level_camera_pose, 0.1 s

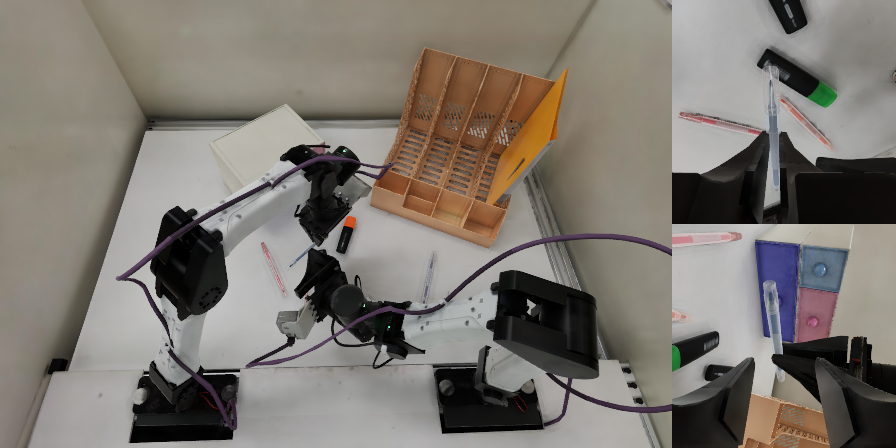R -41 725 338, -68 31 66, -20 -95 24, 50. L -33 739 408, 12 98 12, 72 -1 -69, 10. Camera 856, 1 86 52, 100 -1 0
R490681334432531566480405524050 L492685352512598512572499431010

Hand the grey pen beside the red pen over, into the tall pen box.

R491686334433537564474407526050 L492684352513598512572499431000
